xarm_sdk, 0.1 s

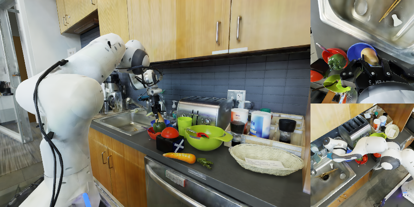R 686 267 71, -2 -26 -97, 92 36 -12, 52. Camera -118 -438 382, 73 66 -19, 67 -74 -4
arm.set_servo_cartesian([686.2, 266.7, 70.7, -173.1, 13.2, 113.1])
arm.set_gripper_position(511)

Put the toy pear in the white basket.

arm.set_servo_cartesian([649.8, 227.5, 135.3, -182.6, 14.8, 110.5])
arm.set_gripper_position(114)
